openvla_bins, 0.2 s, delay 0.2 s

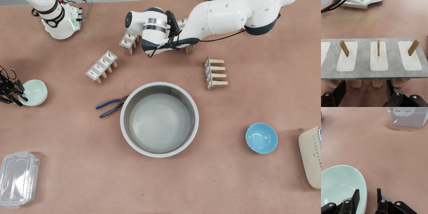R -673 -26 1088, 58 68 45, -77 64 3, 35. L 110 -355 1184, 71 3 71, 29 90 -32, 73. Camera 1042, -3 -32 -95

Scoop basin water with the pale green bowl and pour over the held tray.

128 128 128 128 128 128 101 128 128 128 128 128 128 211
